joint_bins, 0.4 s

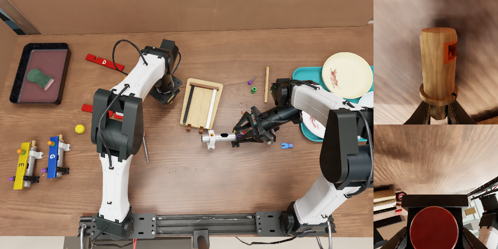R joints 1 113 66 -63 -52 84, 269 -114 83, -23 78 -58, -96 -9 27, 42. L joints -16 136 108 -64 4 -67, 426 112 25, -6 -7 -100, 77 -64 0, 15. Camera 63 38 795, 33 2 -95, -2 -100 -3

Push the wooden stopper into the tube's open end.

130 133 134 122 118 66 0 118 95 81 136 129 169 0
